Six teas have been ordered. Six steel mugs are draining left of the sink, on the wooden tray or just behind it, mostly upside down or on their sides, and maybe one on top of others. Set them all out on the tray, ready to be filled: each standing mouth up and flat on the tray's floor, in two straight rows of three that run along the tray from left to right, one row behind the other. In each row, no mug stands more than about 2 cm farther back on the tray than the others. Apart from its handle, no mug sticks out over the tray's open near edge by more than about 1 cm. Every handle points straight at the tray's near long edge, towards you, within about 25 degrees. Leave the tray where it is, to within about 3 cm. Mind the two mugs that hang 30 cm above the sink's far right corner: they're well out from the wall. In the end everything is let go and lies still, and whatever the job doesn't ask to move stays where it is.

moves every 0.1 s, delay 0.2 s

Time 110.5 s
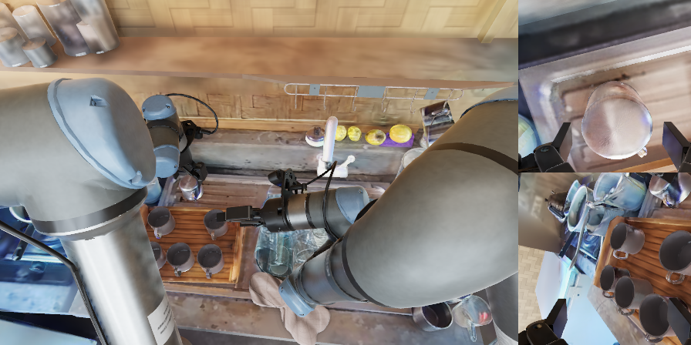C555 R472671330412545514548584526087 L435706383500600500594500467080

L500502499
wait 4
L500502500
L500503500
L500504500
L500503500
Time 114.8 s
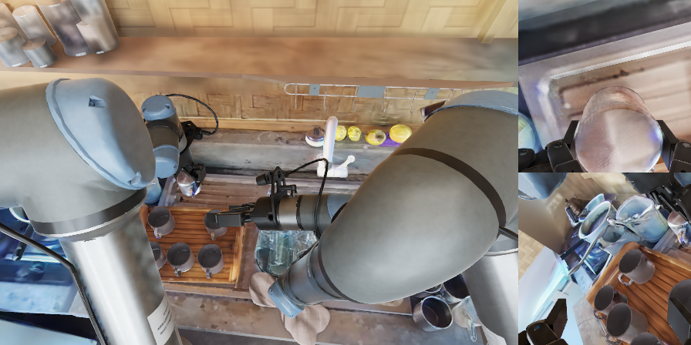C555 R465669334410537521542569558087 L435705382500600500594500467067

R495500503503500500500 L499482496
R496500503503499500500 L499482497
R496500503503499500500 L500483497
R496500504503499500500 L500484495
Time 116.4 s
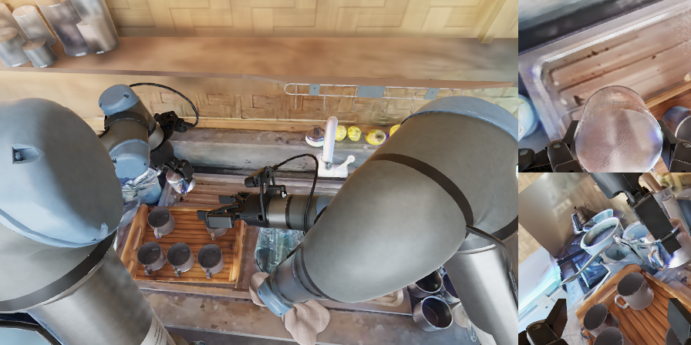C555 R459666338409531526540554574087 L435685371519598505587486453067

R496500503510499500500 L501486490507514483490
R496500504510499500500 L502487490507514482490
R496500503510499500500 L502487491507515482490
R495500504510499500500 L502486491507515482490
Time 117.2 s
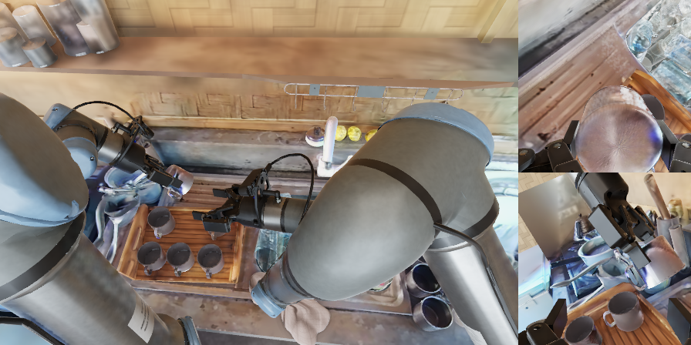C555 R456665340408524530537534586087 L436676364561579505553464423067

R495500504510500500500 L501486491507514482490
R496500503510500500500 L501487491507514483490
R496500503510500500500 L501488491506514484490
R497501502506500500500 L500492495504508490490
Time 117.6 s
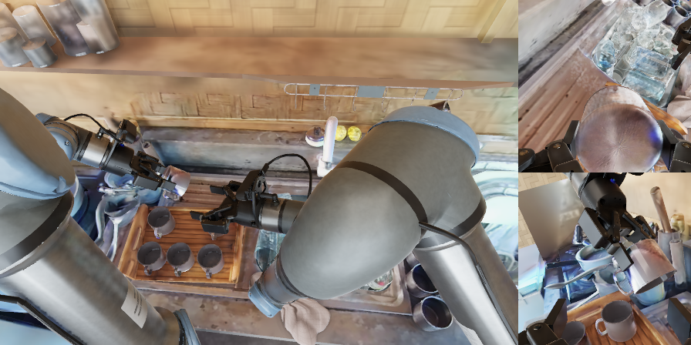C555 R454664341407519533536522590087 L437670360579561497526462411067

R497501502505500500500 L500492495503508490490
R498501502505500500500 L500492495504508490490
R498500502506500500500 L499491494504509488490
R495499503507500500500 L499492494504509489490
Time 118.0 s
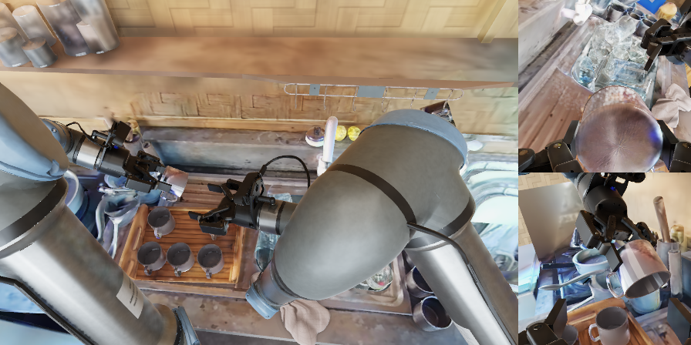C555 R453664342407517534536516592087 L437668358585551491513463408067

R493497505509500500500 L500491494504509488490
R491495506510500500500 L500490493505511487490
R492494506510500500500 L501489492505511486490
R492495506506500500500 L500489492505512486490
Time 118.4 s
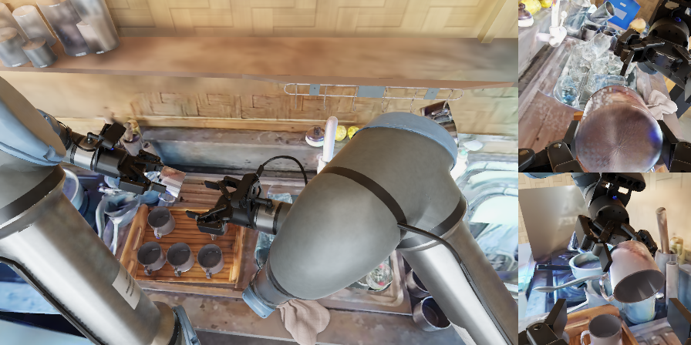C555 R451663343407513535536507593087 L437665355591539483496468405067

R492495506 L500489491506512486490
R491495506 L500490491506512486490
R491494506 L500490491505512486490
R494495504 L501494495503508491490
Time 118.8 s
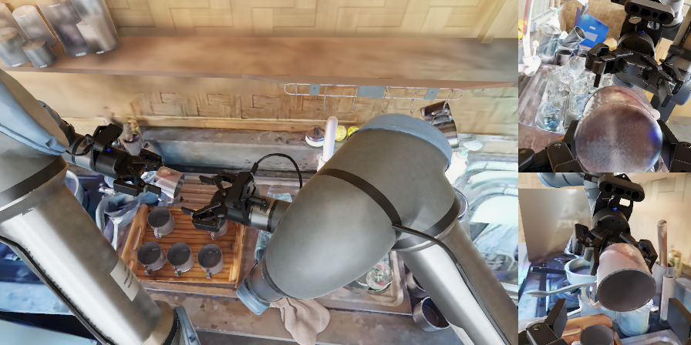C555 R449661345407511536536500593087 L437661352593524472477477405067

R498498502 L500497498501503496490
hold
hold
hold
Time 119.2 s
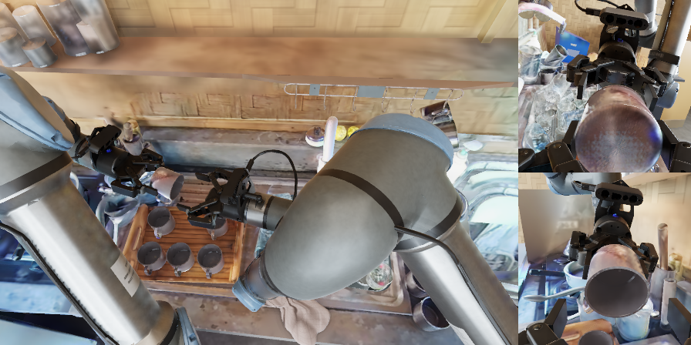C555 R447660346407511536536500593087 L437659350592515465467483407067

hold
R488500506
R466501514
R456503517
R471504511
R491503503
R500502500
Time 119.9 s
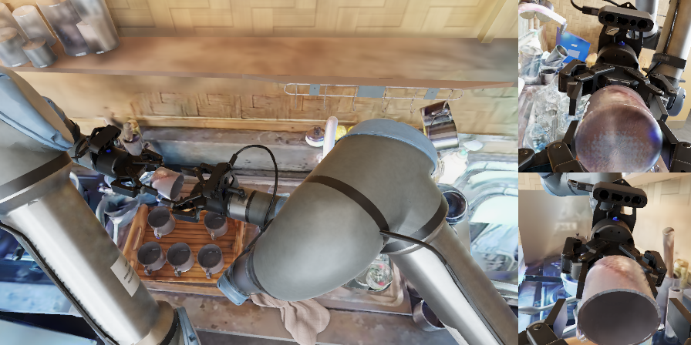C555 R436659350407510536536500593087 L437659350592515465467483407067

R500502500
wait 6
R500500500500500501483
R500500500500500501483
R501500500500500501460
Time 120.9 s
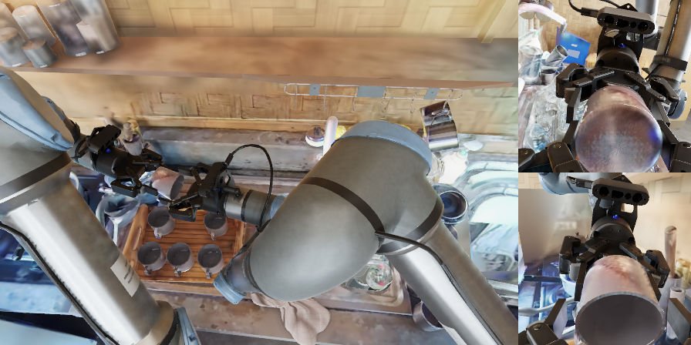C555 R435660351407511536536500593087 L437659350592515465467483407067

R501500500500500500465
R500500499500500500466
R500500499500499500468
R500500499500499500468
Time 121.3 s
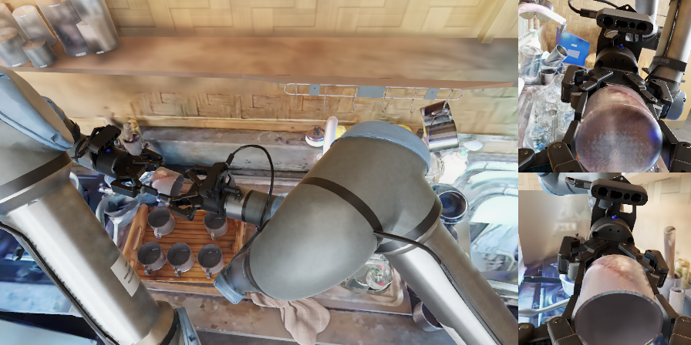C555 R435660351407510536536501593068 L437659350592515465467483407067

R500500499500499500468
hold
hold
L500500501500500500521
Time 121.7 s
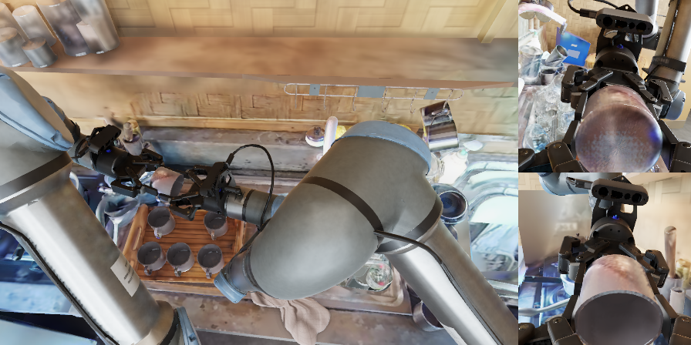C555 R435660351407510535536501593068 L437659350592515465467483407067

L500500501500500500521
R505500497 L495499503500500500521
R510501496 L489499504500501500515
R510507496497502494490 L485498505
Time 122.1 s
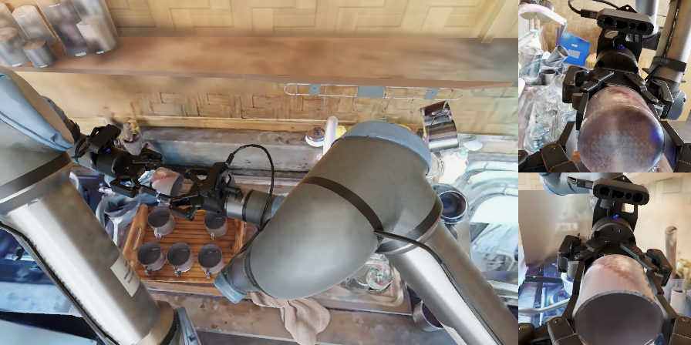C555 R435660350407510535535501594068 L437659351592515465468483407079

R507510498493503488490 L484499505
R503514499490504483490 L485499505502500506500
R502514499489503483490 L484499505505500512500
R500514500489504483490 L484498504507500516500
